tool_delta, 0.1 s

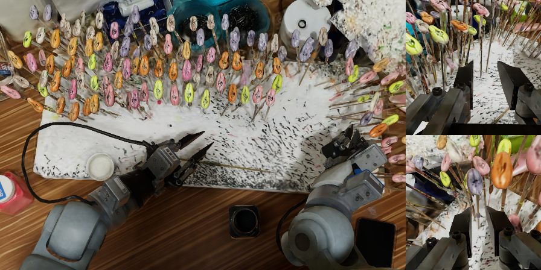R 289 1020 272, 37 58 72, 69 35 -63, 16. L 4 1006 250, 72 34 61, 64 0 -77, 26. Camera 1210, 0 97 25, 100 0 0

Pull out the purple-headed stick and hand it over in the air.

R502501528498501502499 L500500500500500500499
